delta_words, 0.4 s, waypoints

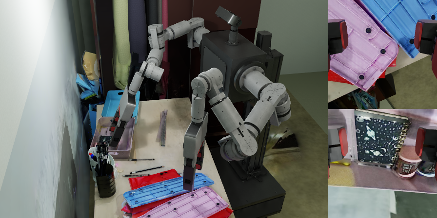R -275 1218 1514, -39 92 -5, 11 -1 -99, 106. L 123 1089 1087, 0 100 1, 40 -1 92, 106. Camera 1261, 0 56 83, 100 0 0

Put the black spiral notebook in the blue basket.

R left 2 down 14 away 2 tipaway 0 close 5 L right 0 tipaway 0
